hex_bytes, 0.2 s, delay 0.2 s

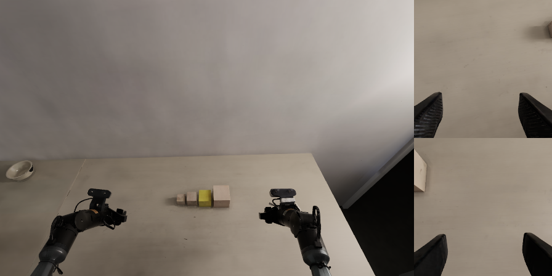R 257 732 328, -1 85 52, 100 0 1, 72. L -365 743 334, 9 85 52, 99 -2 -14, 71. Camera 950, -1 71 70, 100 1 0

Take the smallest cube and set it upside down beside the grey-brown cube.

80080080080080080046C7F17CD7D38377FD7BA483
